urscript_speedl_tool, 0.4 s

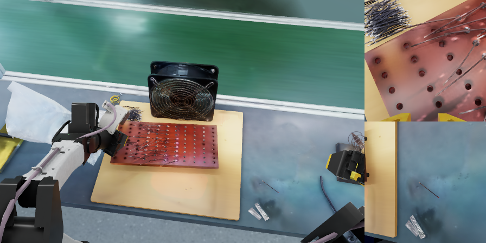R 390 742 346, -39 76 52, 85 52 -12, 94. L -188 870 521, 37 74 56, 84 -1 -54, 15. Camera 968, 0 84 55, 100 0 0

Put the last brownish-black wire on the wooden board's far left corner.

speedl(in_tool([0.000, 0.000, 0.000, 0.00, 0.00, 0.00]), a=5) # right
rq_move(0) # right
speedl(in_tool([0.030, 0.113, 0.028, -0.38, 0.01, 0.34]), a=5) # left
rq_move(217) # left
